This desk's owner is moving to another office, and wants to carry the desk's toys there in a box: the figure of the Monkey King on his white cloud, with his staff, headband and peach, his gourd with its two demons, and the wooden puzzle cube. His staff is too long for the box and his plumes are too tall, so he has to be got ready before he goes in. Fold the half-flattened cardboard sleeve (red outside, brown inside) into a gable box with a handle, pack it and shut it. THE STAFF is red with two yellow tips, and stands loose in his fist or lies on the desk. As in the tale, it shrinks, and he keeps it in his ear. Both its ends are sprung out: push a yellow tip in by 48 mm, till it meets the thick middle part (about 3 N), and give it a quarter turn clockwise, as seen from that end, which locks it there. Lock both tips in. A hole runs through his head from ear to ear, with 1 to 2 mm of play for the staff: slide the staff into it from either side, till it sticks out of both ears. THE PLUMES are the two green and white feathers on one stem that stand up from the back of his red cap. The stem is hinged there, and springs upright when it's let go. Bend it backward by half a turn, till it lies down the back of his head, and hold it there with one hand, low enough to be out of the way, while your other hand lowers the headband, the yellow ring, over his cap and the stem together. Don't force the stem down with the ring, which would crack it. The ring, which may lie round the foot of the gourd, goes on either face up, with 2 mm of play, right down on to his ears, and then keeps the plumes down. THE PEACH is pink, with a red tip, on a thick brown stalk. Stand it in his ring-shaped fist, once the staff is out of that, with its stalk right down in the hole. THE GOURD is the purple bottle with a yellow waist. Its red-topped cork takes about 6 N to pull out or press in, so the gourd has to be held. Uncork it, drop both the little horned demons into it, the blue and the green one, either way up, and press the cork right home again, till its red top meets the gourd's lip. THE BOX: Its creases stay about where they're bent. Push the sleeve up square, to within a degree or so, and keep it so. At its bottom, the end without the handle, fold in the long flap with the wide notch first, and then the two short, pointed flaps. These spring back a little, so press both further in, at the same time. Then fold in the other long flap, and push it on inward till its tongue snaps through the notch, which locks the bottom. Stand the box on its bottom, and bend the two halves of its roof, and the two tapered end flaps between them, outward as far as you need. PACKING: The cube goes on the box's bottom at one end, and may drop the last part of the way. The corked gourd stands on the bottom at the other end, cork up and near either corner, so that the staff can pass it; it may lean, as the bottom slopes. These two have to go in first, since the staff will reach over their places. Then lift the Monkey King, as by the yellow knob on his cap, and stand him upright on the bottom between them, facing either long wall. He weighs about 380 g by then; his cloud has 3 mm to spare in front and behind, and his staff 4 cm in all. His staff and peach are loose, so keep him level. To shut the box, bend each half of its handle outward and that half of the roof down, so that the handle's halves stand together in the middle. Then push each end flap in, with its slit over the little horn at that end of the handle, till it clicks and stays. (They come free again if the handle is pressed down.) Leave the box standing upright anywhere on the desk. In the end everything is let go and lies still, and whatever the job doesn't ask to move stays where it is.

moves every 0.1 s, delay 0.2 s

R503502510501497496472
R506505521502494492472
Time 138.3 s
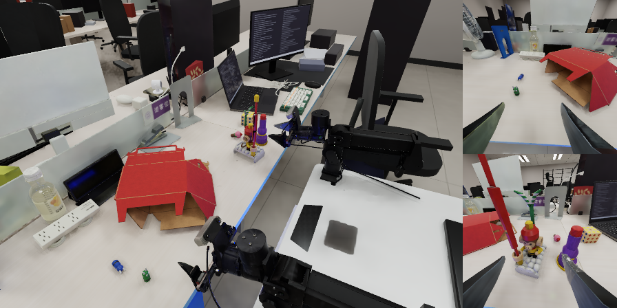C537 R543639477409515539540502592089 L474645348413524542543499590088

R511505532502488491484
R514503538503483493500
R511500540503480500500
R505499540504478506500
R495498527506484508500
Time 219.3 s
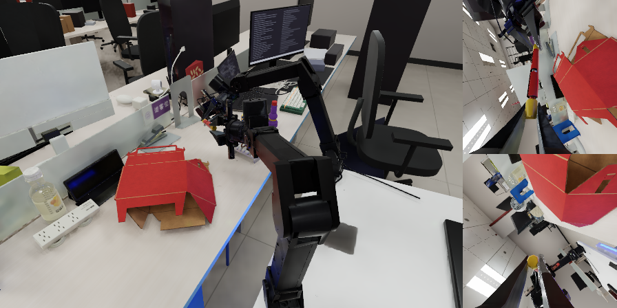C537 R477617456449523417559579485017 L484604424430528566505594465017

hold
hold
hold
R500500499500500500530
R500500499500500500530
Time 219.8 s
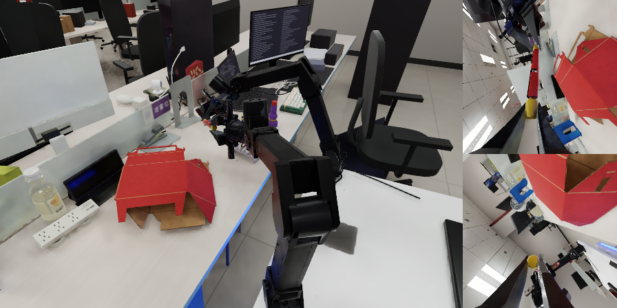C537 R477617455449523417560578484017 L484604424430528566504594465017

R506498515503501501523
R509500535507504502505 L498499498
R505489541513504502500 L498498498
R498481534518503501500 L498498498
R502483525530503501500 L499498499
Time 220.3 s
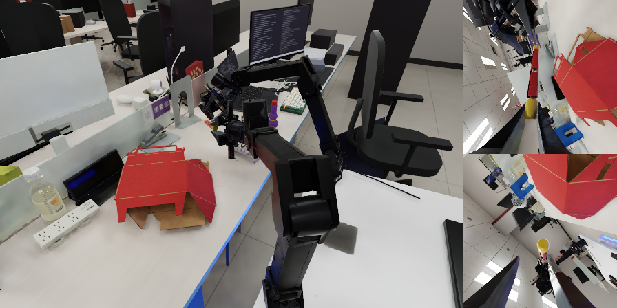C537 R481611460450520415561577482045 L485605425432528567503593464017

R510492523539504500500
R519502522544504499500
R524506522546504499500
R530509521547504499500
R534509521547503501500
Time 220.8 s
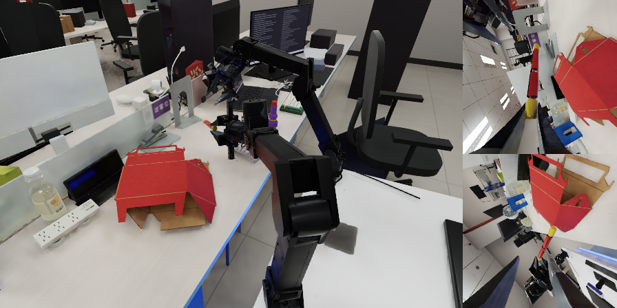C537 R486601468447552433560579514045 L485605425431528567503593464017

R537516522547503501500
R537519523547504502500
R537523524547504502500
R536524525547504503500
R534528525548505503500
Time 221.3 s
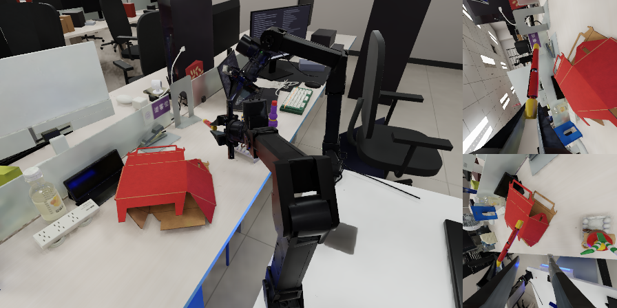C537 R506604469447582477561556557045 L485604425431528567503593464017

R532529525548505503500
R527532526545506503500
R523533526542506503500
R514525523529506503500
R508515520517505504500
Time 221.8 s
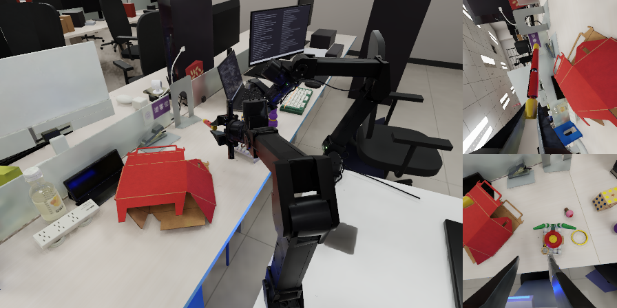C537 R524621471446580527560514579045 L485604425431528567503593464017

R501503516510504504500
R499497514508504502500
R497494514508504501500
R498495514507504501500
R498495514507504501500
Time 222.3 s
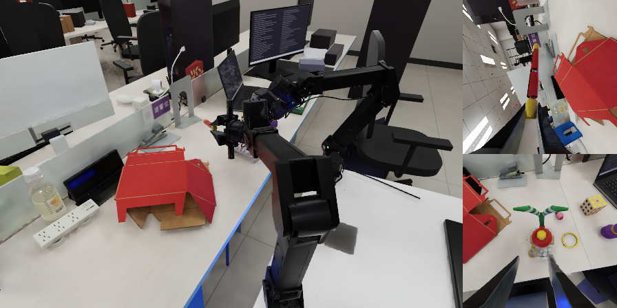C537 R528628473444574538560504580045 L485604425431528567503593464017

R498494514507504501500
R499496511506504501500
R500497507504503500500
R500498504
R500499502
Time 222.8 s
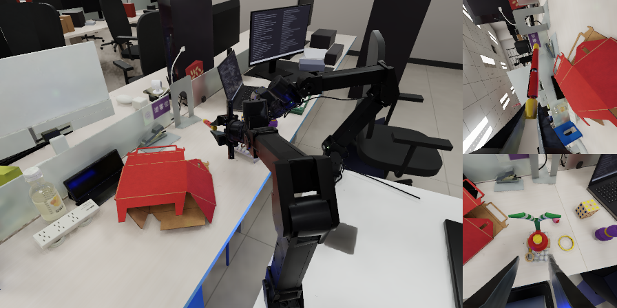C537 R528627476445572543563501578045 L485604425431528567503593464017

hold
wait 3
R496506504
R491512508500501500500
R484519511500502501500
R481522512
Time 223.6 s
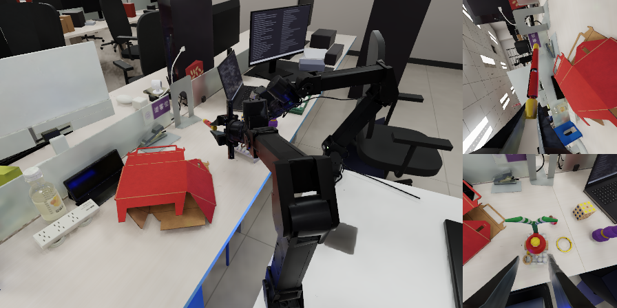C537 R527628477446571546564499577045 L485604425431528567503593464017

R484516509
R489509505
R494504501
R497503499
R498502499
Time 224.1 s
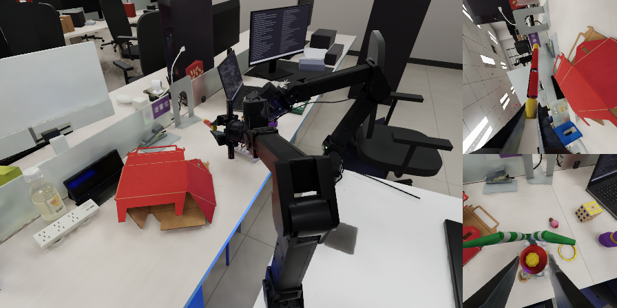C537 R521635482447571547566499575045 L485604425431528567503593464017

R499502499
R499501499
R499501499
hold
R500501499499500500460
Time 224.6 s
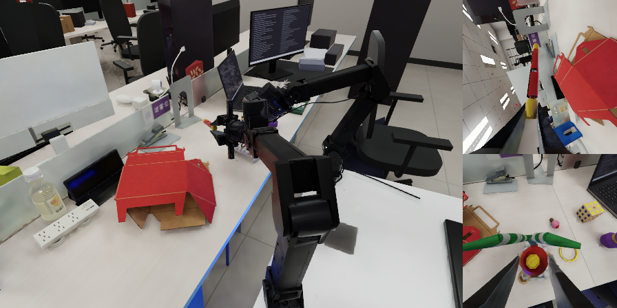C537 R521636482447571547565499576045 L485604425431528567503593464017

R500501499500500500460
R500501500500500500469
R500500500500500500483
R500500500500500500483
R500500500500500500483
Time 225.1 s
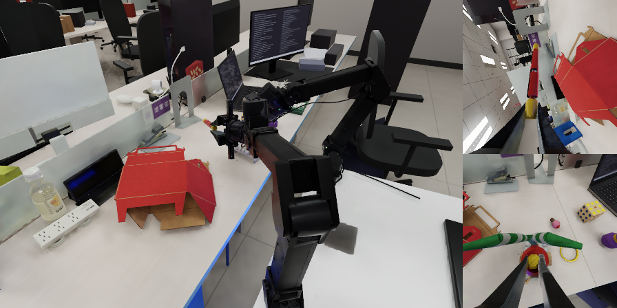C537 R521636482446571546565500576018 L485604425431528567503593464017

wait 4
R500497500
R500493500
R501487500
R500482500
R503484498501489502490
R506488496501478503490
R508491494502471503490
R506491493502468503490
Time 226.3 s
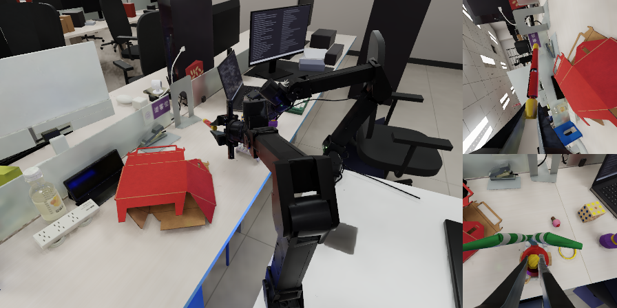C537 R523633481445573540559500581018 L485604425431528567503593464017

R505489492502467504490
R505489491502467504490
R504497491502474504490
R502503492502481504490
R499504494501489504490
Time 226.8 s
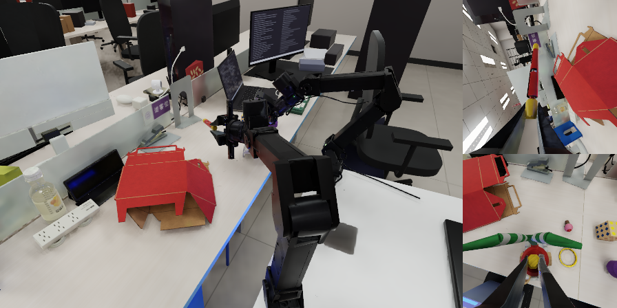C537 R528633479433573513519500598018 L485604425431528567503593464017

R496501497501494504490
R496501498500497503490
R498501498
hold
hold
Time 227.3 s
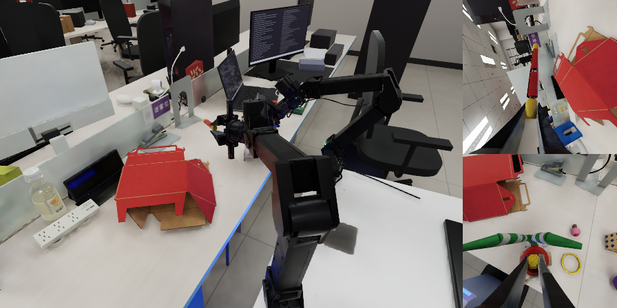C537 R529636478429571505507500600018 L485604425431528567503593464017

hold
hold
R500500499500499500528 L507509500502500492490
R500500499500499500528 L514517500504500484490
R500500499500499500523 L529534499508500471490
R500500499500500500505 L540545498512500461490
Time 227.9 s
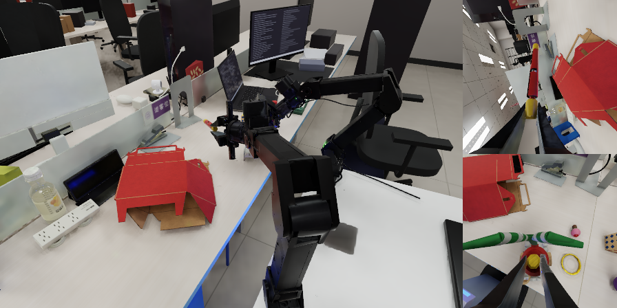C537 R529636478429570505506499600031 L486606424432531566509593466017

R509489499 L548555496513500455490
R519477499 L549558494513500454490
R530478509500502498500 L548555495513499454490
R536488517499502496500 L547551498514499454490
R532515528499503494500 L544543502515499454490
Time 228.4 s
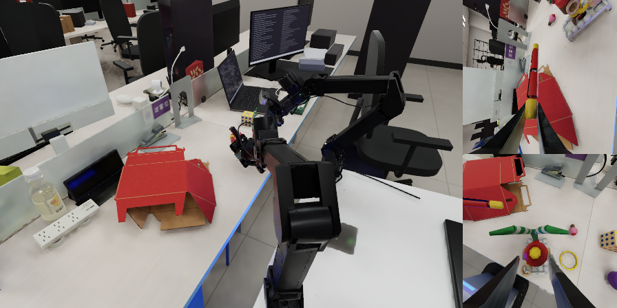C537 R533631478429570505507499600045 L504628422457554573561576480017

R524533534499502494500 L541537505515499454490
R515546537499501494500 L534527511515499455490
R508546538501501496500 L527521515514500457490
R500546535502501498500 L517510516510500471490
R495545533502502498500 L511503515507500483490
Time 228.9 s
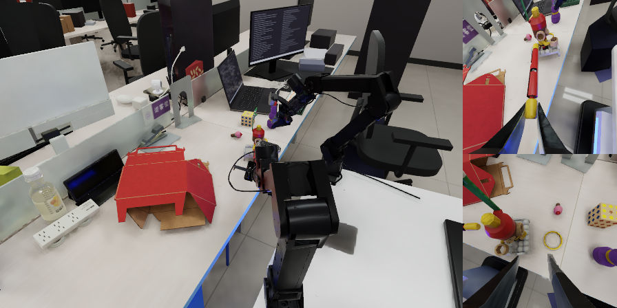C537 R545643493437577507514502599045 L522647422494556583597521493017

R491533524 L506500509504501493490
R491522516502501499500 L503499505502501497490
R494509509 L502499502
R498504504 L502500501
L502501500
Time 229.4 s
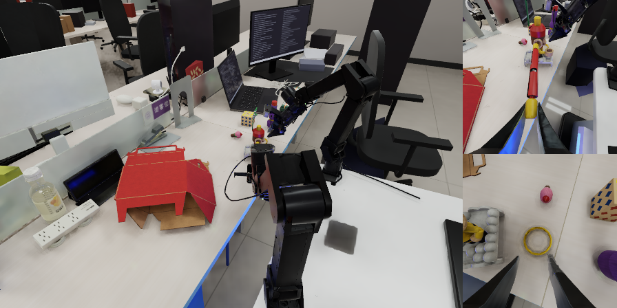C537 R543659504439579509515500599045 L525649427503550587600501496017

L502501500
L502501500
hold
hold
hold
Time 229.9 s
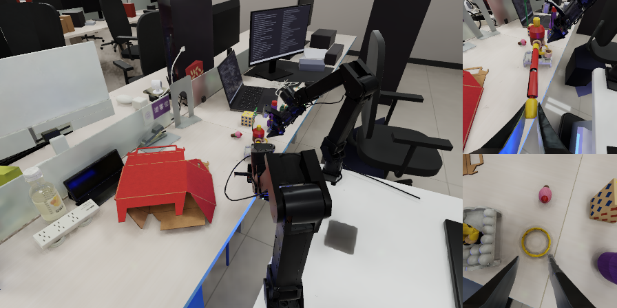C537 R543660504439579509515500599045 L526649427504549587600501495017

hold
R495506500500500500532
R489513501500500500532
R483520503501500501519
R481522505
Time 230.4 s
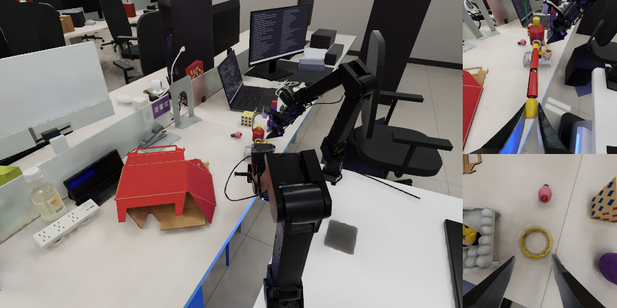C537 R542662504440579509515500599065 L526649427504549587600501495017

R485516504
R489509504
R494503503
R498501502
hold
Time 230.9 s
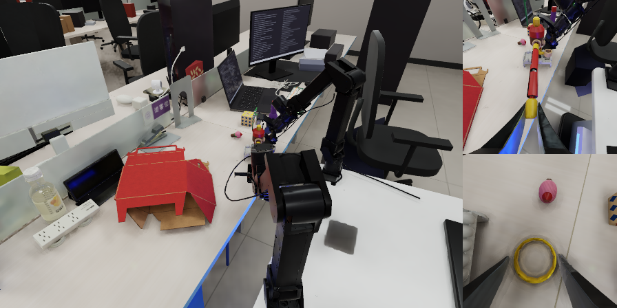C537 R536670505439579510515500599076 L526649427504550587600501495017

hold
hold
R500500500500500500460
R500500500500500500460
R500500500500500500460
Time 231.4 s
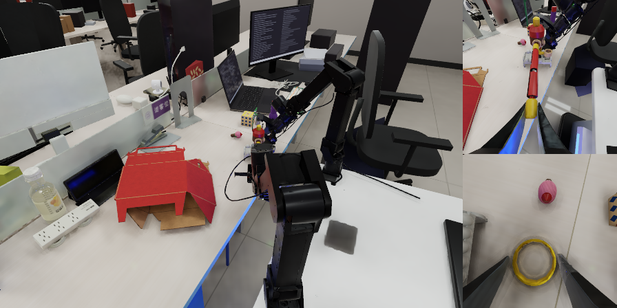C537 R535670505439579510515499599069 L526649427504550587600501495017

R500500500500500500460
R500500500500500500460
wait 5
R500493500
R500486500
R507475492496499501490
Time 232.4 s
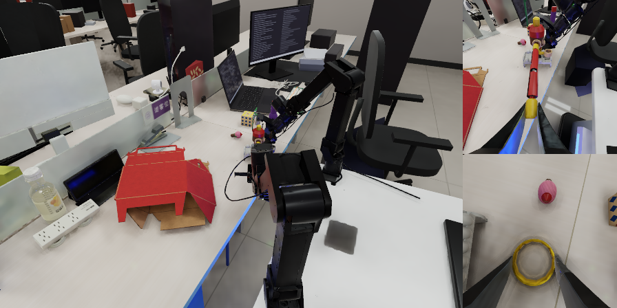C537 R535670505439579510515499599063 L526649427504550587600501495017

R515468484493498502490
R525464466486495506490
R530462453481493509490
R530460445479494513490
R526457442479495516490
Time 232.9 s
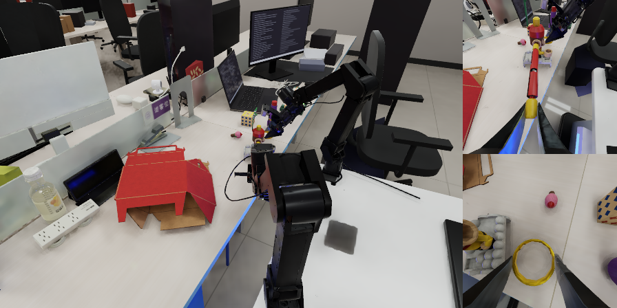C537 R542656499435576502514509599063 L526649427504550587600501495017

R520455443481498519490
R516454445482500521490
R509463458486501517490
R504472470489500513490
R501485484494500507490
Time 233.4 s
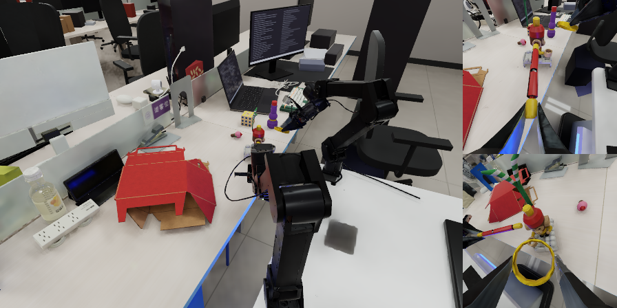C537 R552637477418555484506536593063 L526649427504550587600501495017

R500492492497500505490
R499495497498500503490
R499497497498499502490
R499497497498499502490
R499496497
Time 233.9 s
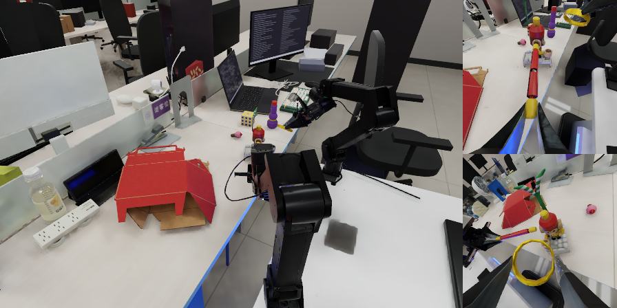C537 R553632472414548482504542591063 L526649427504550587600501495017

R499497498
R499498499
hold
hold
hold
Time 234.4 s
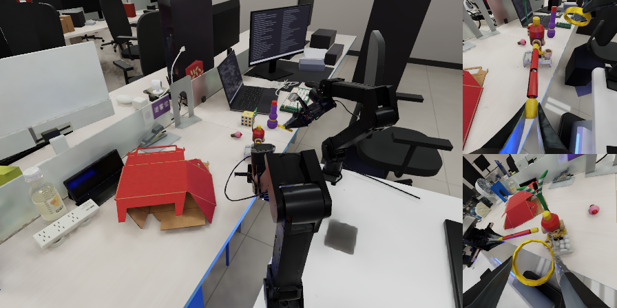C537 R553632472414547481503543590063 L526649427504550587600501495017

L500501502
L500503503
L501504505502500500490
L501503507503500500490
L501501508
L501500508
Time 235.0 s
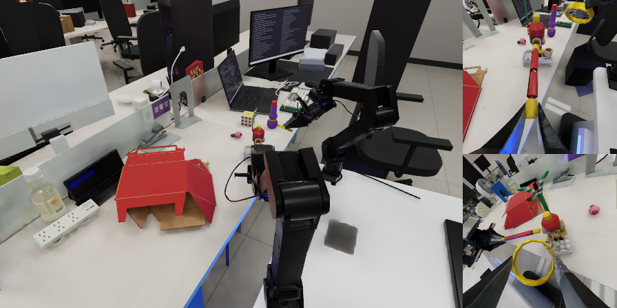C537 R553632471414546481503543590063 L526651428504549587600501495017

L500498509
L500497509
L500497509
L500498509
L500498513
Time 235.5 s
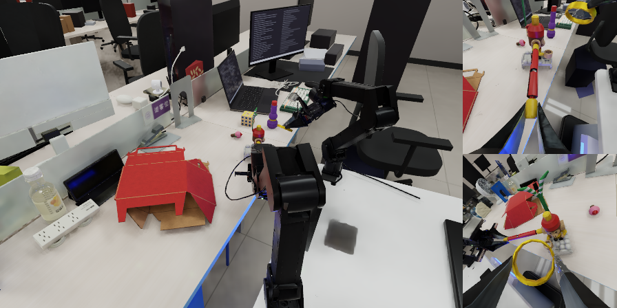C537 R553632471414546481503543590063 L526651431505548588600501494017

L501499517
L501499518
L501499518
L501499521
L501499523
